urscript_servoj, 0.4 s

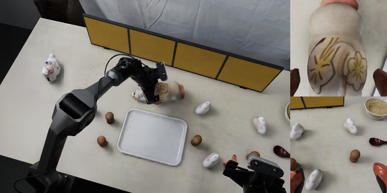R joints -7 35 -31 0 43 0, 203 -320 228, 74 -10 -66, -12 -99 2, 99. L joints -24 133 -105 -27 53 58, 454 30 65, 14 -42 -90, -92 -39 4, 99. Camera -8 -48 985, 42 11 -90, 26 -97 0
servoj([-0.1189, 0.6071, -0.5353, 0.0009, 0.7508, 0.0011]) # right
rq_move(3) # right
servoj([-0.4189, 2.3134, -1.8300, -0.4773, 0.9313, 1.0121]) # left
rq_move(3) # left

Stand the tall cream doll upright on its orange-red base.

rq_move(1) # right
servoj([-0.4457, 2.4169, -1.8968, -0.4737, 0.8843, 1.0056]) # left
rq_move(0) # left
